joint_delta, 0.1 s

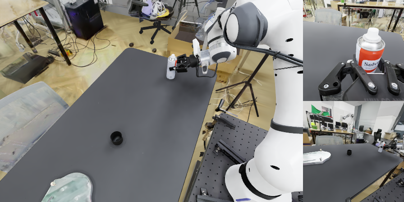R joints -47 48 -14 -100 92 104 35, 522 -430 90, 85 40 -34, 41 -91 -3, 53. Camera 247 281 722, 30 -53 -79, -87 -50 0

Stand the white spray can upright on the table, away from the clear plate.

R499508501505504499484460
